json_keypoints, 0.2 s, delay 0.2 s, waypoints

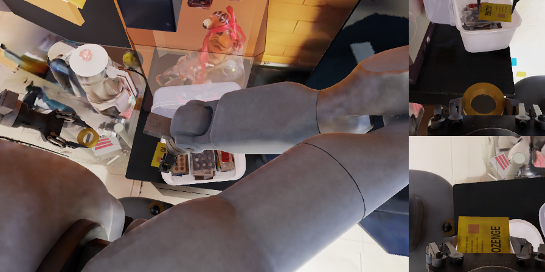R 259 -75 139, 0 34 -94, 100 1 1, 76. L 258 169 142, 10 -68 -73, -99 -15 0, 60. Camera 60 -241 908, 35 8 -93, 23 -97 0
{"right": {"points": [259.2, -115.0, 251.8, 211.4, -75.2, 138.5, 307.0, -74.0, 139.0]}, "left": {"points": [246.3, 250.3, 229.0, 218.7, 162.9, 141.9, 297.7, 174.5, 141.8]}}

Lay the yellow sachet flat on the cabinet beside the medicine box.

{"right": {"points": [252.0, -58.9, 251.6, 206.4, -20.2, 137.7, 299.5, -22.3, 137.7]}, "left": {"points": [246.4, 253.4, 229.7, 223.3, 167.0, 142.0, 294.7, 178.3, 141.8]}}
